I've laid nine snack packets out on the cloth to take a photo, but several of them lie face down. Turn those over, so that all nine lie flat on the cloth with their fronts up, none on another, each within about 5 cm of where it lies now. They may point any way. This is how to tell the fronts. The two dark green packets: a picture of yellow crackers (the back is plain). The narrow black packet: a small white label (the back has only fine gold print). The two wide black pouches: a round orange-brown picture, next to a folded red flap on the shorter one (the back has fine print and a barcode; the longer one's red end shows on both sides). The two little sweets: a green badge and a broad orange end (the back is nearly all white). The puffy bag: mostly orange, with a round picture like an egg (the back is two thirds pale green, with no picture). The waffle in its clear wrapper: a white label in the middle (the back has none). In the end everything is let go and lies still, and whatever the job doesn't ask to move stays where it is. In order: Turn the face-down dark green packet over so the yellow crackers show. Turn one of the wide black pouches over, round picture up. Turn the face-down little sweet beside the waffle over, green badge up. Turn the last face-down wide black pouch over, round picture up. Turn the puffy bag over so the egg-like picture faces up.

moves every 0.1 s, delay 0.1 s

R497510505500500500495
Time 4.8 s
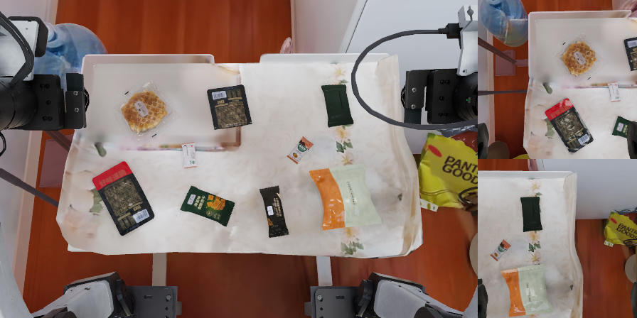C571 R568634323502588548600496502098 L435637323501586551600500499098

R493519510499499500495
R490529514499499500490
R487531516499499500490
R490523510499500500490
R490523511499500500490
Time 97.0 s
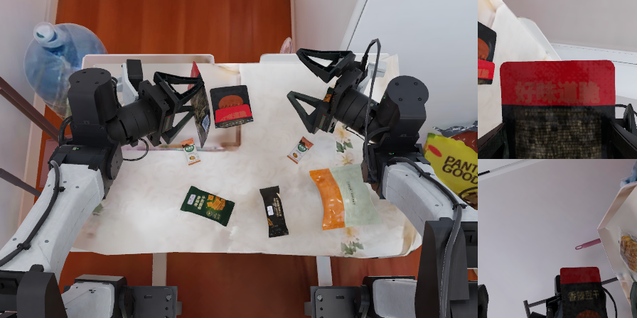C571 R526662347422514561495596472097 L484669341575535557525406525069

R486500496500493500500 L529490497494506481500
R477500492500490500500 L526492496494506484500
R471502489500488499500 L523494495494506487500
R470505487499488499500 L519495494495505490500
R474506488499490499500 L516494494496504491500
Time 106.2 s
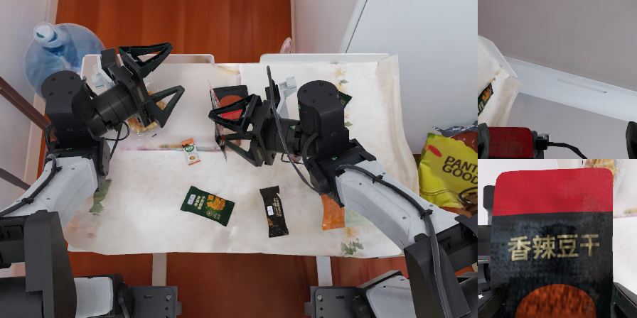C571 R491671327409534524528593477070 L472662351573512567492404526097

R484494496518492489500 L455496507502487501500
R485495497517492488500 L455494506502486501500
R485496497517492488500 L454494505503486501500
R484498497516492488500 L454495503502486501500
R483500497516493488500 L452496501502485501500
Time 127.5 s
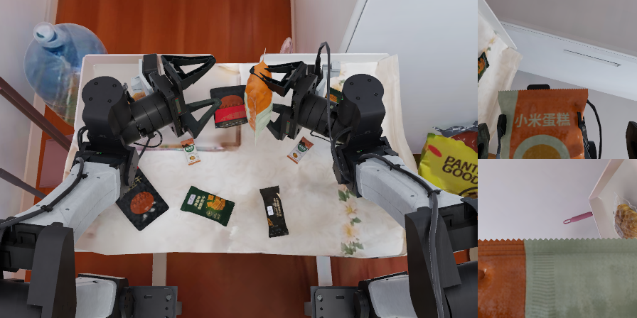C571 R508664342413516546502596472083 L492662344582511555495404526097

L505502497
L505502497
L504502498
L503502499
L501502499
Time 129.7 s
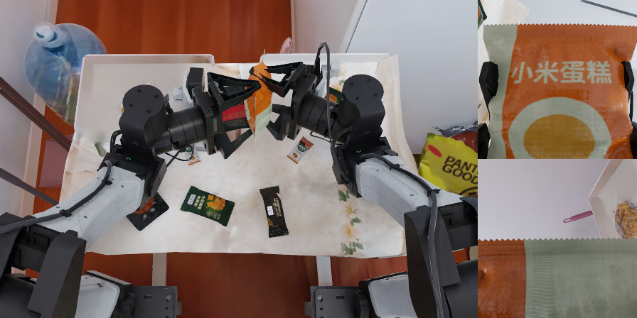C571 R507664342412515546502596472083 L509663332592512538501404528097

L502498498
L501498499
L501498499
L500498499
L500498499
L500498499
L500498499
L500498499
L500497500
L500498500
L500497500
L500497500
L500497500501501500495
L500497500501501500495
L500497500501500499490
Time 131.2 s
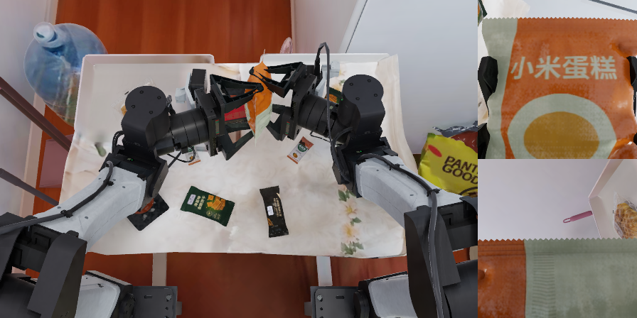C571 R507665342412516546503596472083 L510663332592512537501404529094

R500498501 L500497500501500499490
R500497501 L500498500501500500490
R500497501 L500498500501500500490
R500497501 L500497500501501500490
R501497501 L500497500501501500490
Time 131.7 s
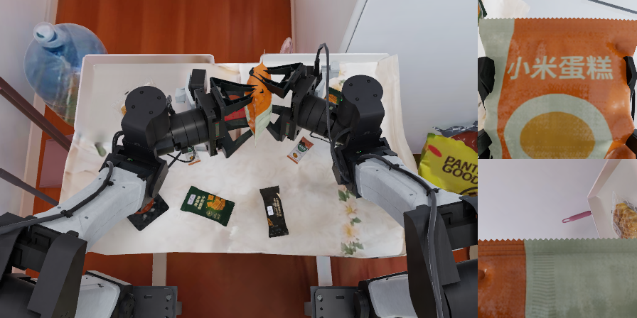C571 R507665342412516546503596472083 L510663332592512538501404529082

R501497501 L500497500501501500495
R500497501 L500497500501500500495
R500497501 L500497500501500500495
R500497501 L500497500501500500505
R500497501 L500497500
R501497501 L500497500
R500497501 L500497500
R500497501 L500497500
R500497501 L500497500
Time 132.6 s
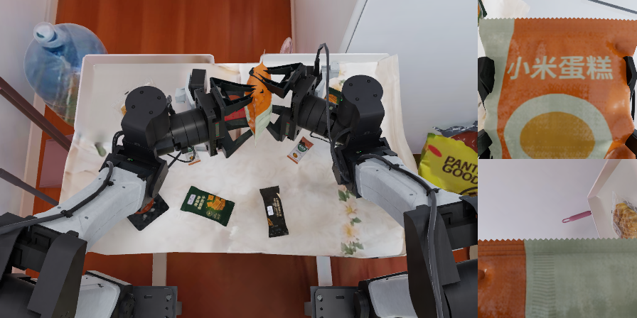C571 R507665342412516546503596472083 L510663332592512538501404529082

R501497501 L500497500
R501497501 L500497500
R501497501 L500498501
R501497501 L500498501
R501497501 L501498500
R501497501 L500498501
R501497501500500500515 L500498501
R501497501500500500515 L501497501
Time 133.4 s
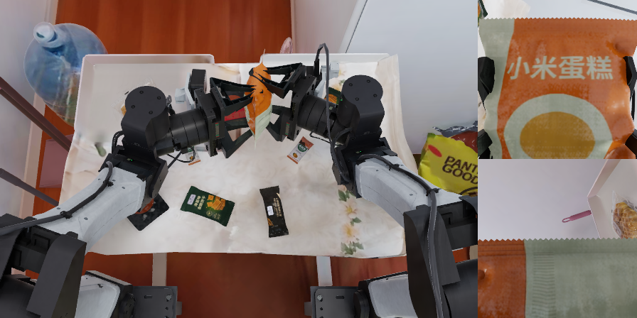C571 R507665342412516545503596472086 L510663332592513538501404529082

R500497501500500500509 L500497501
R500496501 L500496501
R500496501 L501496501
R500496501 L501496501
R510496507501502500500 L501496501
R521496513501503500500 L500496501
R533495518501506501500 L504499498504502503500
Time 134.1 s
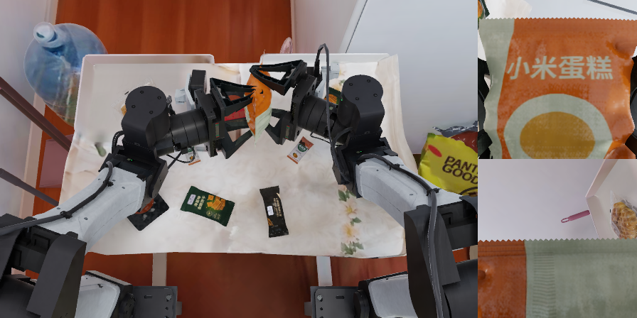C571 R509666342413517546503596471097 L510663332592513538502405530082

R538495521502508500500 L508502495506504507500
R537496521502509500500 L509504494506504509500
R540495523503511500500 L510505493508505511500
R541496522503512499500 L512502493511505511500
R541499519502511499500 L513493497515505511500
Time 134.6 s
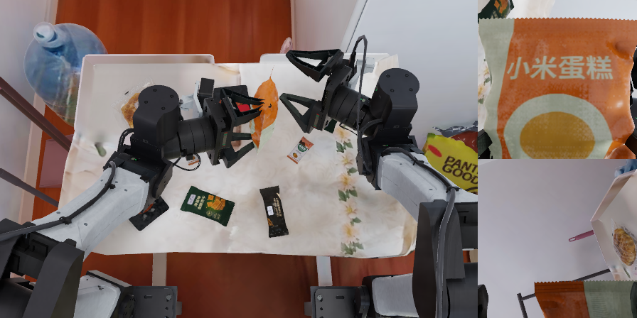C571 R524664348419516556498596471097 L513670327591525532515406531082

R541500516501511499500 L514490498517506511500
R542500515501511499500 L514491499517506512500
R542501514500511500500 L513493498517506512500
R543501512500512500500 L514493499517506512500
R544501510500512500500 L514493499517506512500
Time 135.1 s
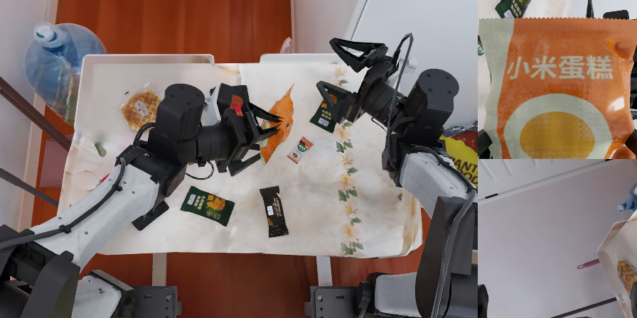C571 R541664353430515570494596473097 L518674322588539525535409521082

R544502509500512500500 L515493500517506512500
R544502507500513500500 L515494500517506512500
R545502505500513500500 L515496501516505513500
R545502504500513500500 L515498501515505513500
R546502502499514500500 L515500502514505513500
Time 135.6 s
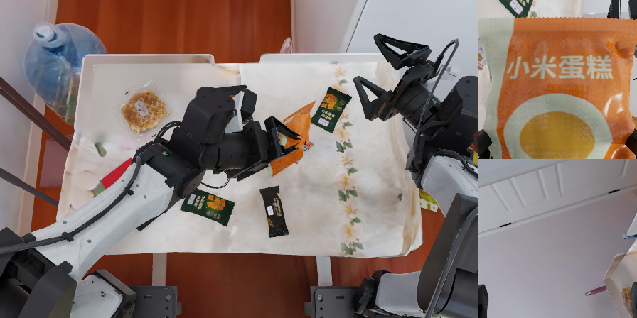C571 R559664355443515581489596474097 L523677317582553522553415505082

R546502501499514500500 L516502503514505513500
R546502499500515500500 L516505503513505514500
R546502497500515500500 L517506502512505514500
R547502495499516500500 L517505503512504514500
R547503493499516500500 L518505503512504514500
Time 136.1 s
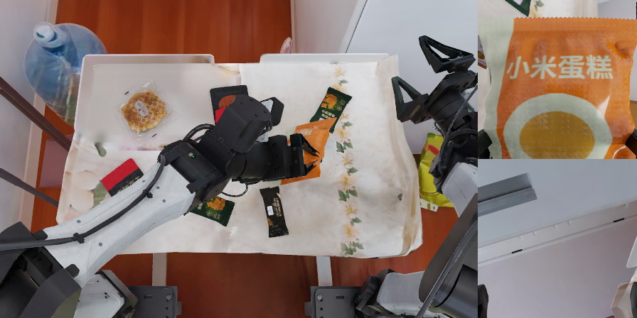C571 R577663354458515590485596477097 L529680312573565522568427489082

R546503491499516500500 L519506503513504515500
R546503489499516501500 L520507503514505515500
R539503489499514501500 L518506504513504513500
R532503490499512501500 L521507503513504515500
R525503490499510501500 L525509502514505518500
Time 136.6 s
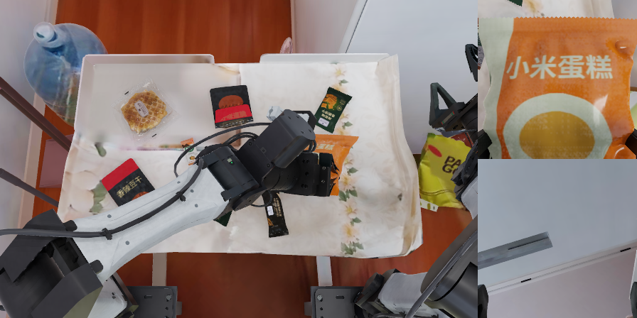C571 R594664350476515596481596480097 L535684308561576523579444474082

R517502493500507501500 L531511500516506519500
R510502495500505501500 L532512501517506519500
R505503496499503501500 L530515501516505519500
R504504496499503501500 L530517502516505519500
R504504496 L524525503514504518500
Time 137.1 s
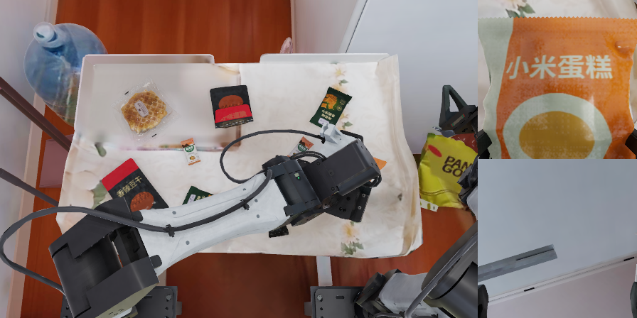C571 R599663348481515597480596481097 L546690303543586529586472457082

R504504497 L518529503512503516500
R503504496 L511527504510501513500
R503504496 L504523505507500510500
R504504496 L501518506505499507500
R503504496 L499515506504499505500
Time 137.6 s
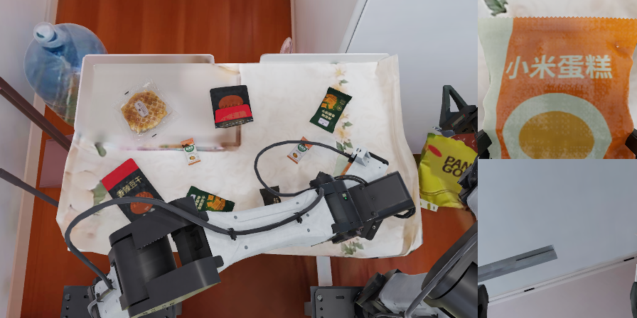C571 R599663348481515597480596481097 L551701300528589535586493450082

R503504497 L499515505503499504500
R503504496 L499515504502500504500
R503504496 L498517503502500504500
R503504496 L497518502501500504500
R503504496 L496519501501499505500
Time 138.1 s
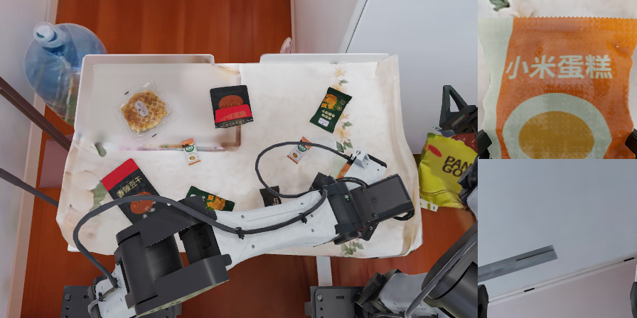C571 R599663348481515597480596481097 L550704301525590536586496450082

R503504496 L495520501501499505500
R503503497 L495520501501499505500
R502502498 L496516501501499504500
L496515502501499503500
L496514502501499503500
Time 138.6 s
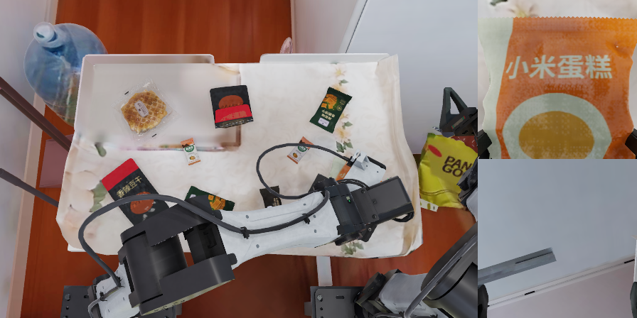C571 R599664348483516597479596481097 L550706300524590536586498449082

L496514502501499503500
L496513502501499503500
L496513502501499503500
L496513502501499503500
L496513502501499503500
L496513502501499503500
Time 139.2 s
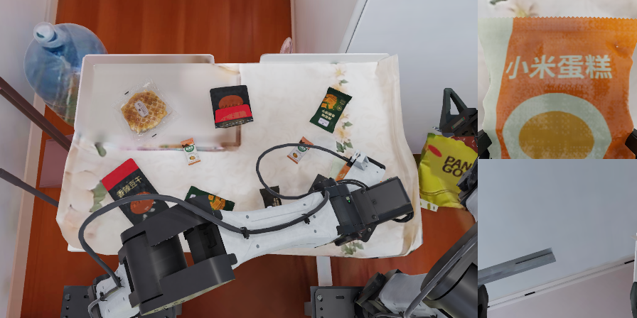C571 R599664347483516597479596481097 L549706300524590536586498449082

L497512501501499503500
L498507501
L498505501
L499505501
L499505500
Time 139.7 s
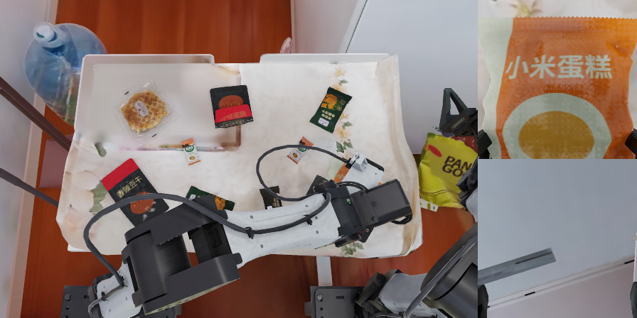C571 R599664347483516597479596481097 L549708301522590538586500450082

L499505500
L499505500
L499504500
L499504500
L499504500
L499504500
L499504500
L499504500
L499503500
L499503500
L499502500
L499502500
L499502499
L499502499
L499502500
L499502500
L499502499
L499502499
L499502500499500500516
L499502500499500500516
L499501499499500500509
L501497499
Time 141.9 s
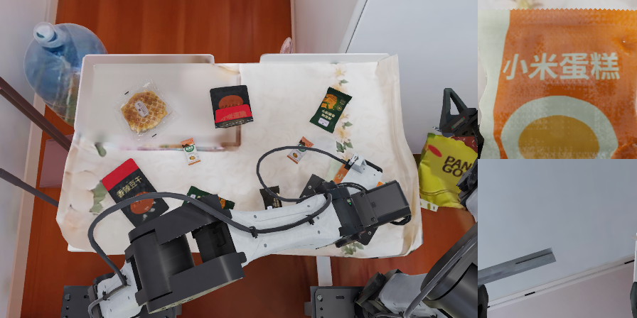C571 R599664347483516597479596481097 L548710301520591537586502450097

L502496500
L502495500
L503476500501500495500
L505457501503500491500
L506436504504500487500
L508415508506499483500
L509426508505499485500
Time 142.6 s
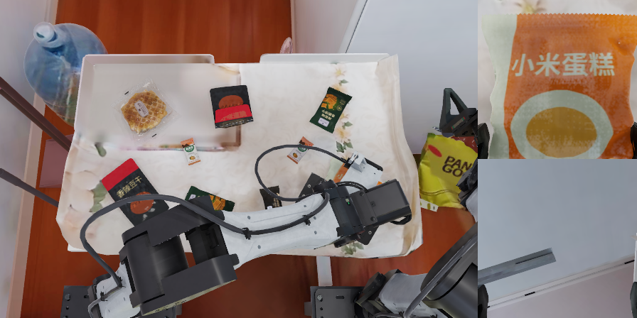C571 R599664347483516597479596481097 L548705301522590538586500450097

L496432518504498488500
L478437527504496491500
L464434535504494492500
L458430535504495491500
L459440527504496493500
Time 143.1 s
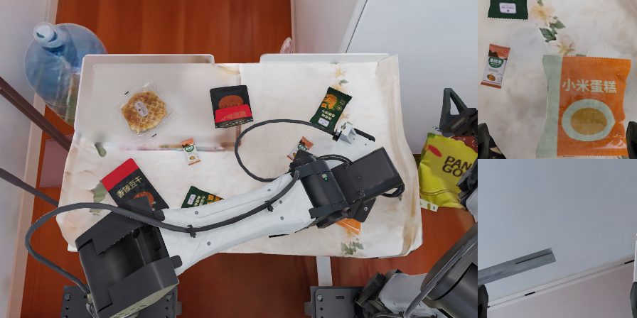C571 R599664347483516597479596481097 L540686309525587543589496455097

L463450519503498494500
L465458514503499495500
L475469508502500496500
L472469506502500496500
L467469506502499496500
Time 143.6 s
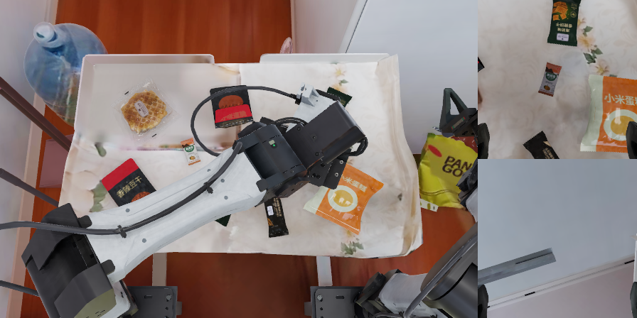C571 R599664347483516597479596481097 L527674318525585547592495461097

L460465508502498496500
L471468506503499495500
L471470502503499495500
L466473500502499496500
L458470502502497497500
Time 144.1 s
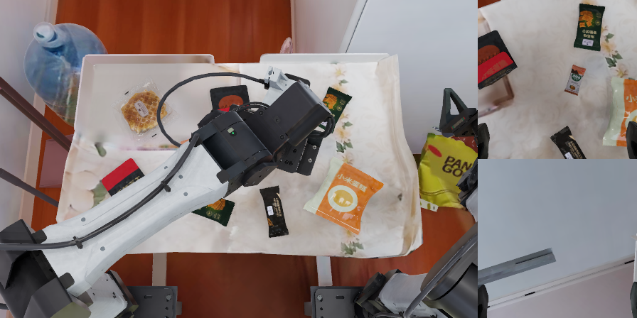C571 R599664347483516597479596481097 L515667321523584549594495465097

L470471501503499496500
L470473498504499496500
L465476496503499497500
L457474496503497497500
L469475496503499496500
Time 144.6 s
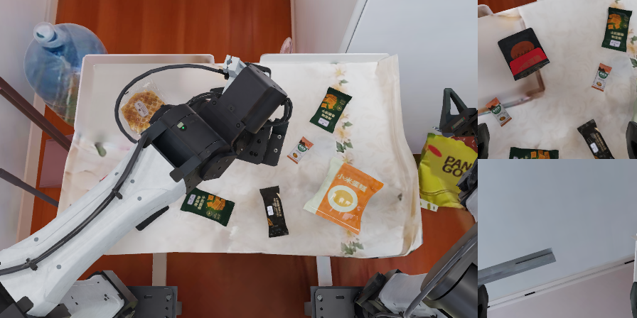C571 R599664347483516597479596481097 L501662323519584551596496471097

L470478493503499496500
L465482490502499498500
L457481489503497498500
L470480491504499497500
L471485489503499498500
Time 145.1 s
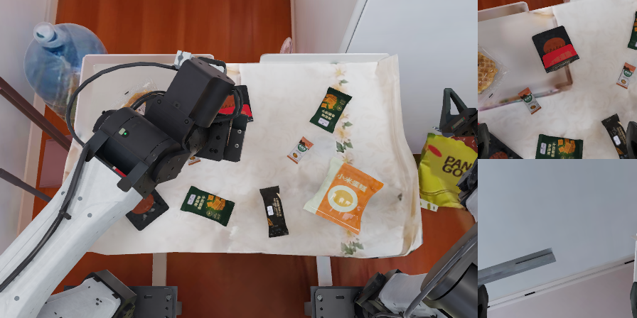C571 R599664347483516597479596481097 L486657322515583554597497477097

L470491488501499499500
L468492487500498500500
L473489488501499499500
L483490490
L488496492500501499500
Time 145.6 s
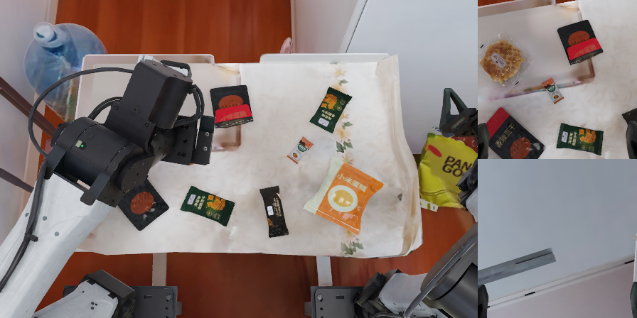C571 R599664347483516597479596481097 L475656320511584554598499482097

L491501493498501499500
L492503494498501500500
L493503495498501500500
L494503495497500500500
L494503496497500500500
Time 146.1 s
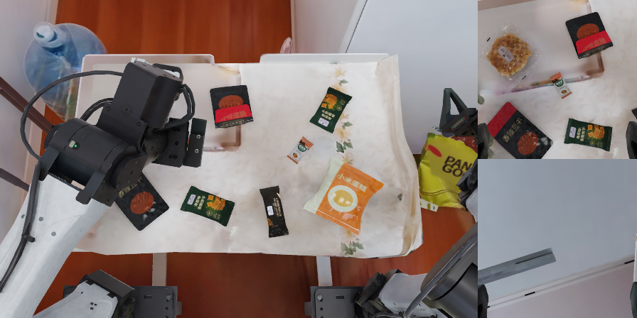C571 R599664347483516597479596481097 L472658319508585551599501483097

L494504497497500499500
L494502497498500499500
L496500496
L498498495
L499497495
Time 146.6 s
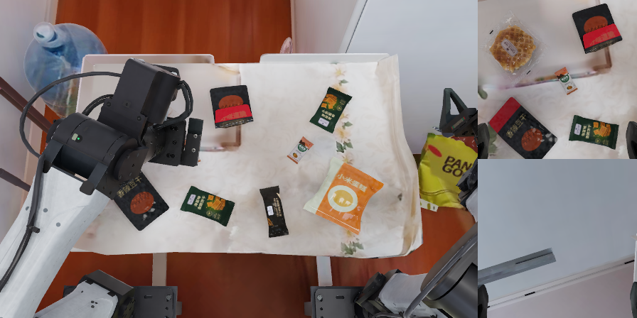C571 R599664347483516597479596481097 L470661319506587549599502484097

L499497495
L499496495
L499496495
L499496496
L499496496
L499496496
L499496496
L499496496
L499496496
L499495497
L499495497
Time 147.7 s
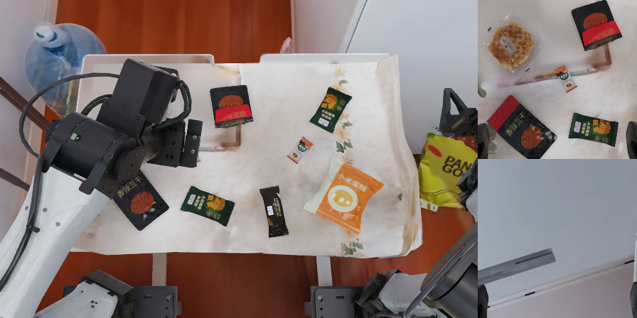C571 R599664347483516597479596481097 L470661319507588547599501484097

L499495498
L499495498
L499495498
L499495498
L499495498
L499495498
L499496499
L499498500
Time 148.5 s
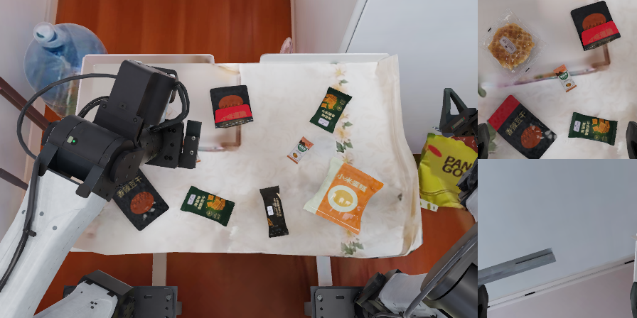C571 R599664347483516597479596481097 L470660318507587548599501483097

hold
hold
hold
hold
hold
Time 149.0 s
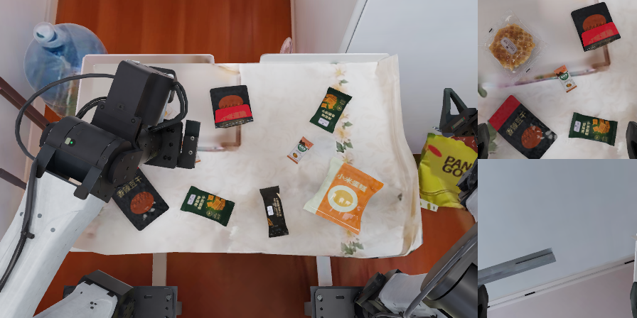C571 R599664347483516597479596481097 L469660318507587548599501484097

done
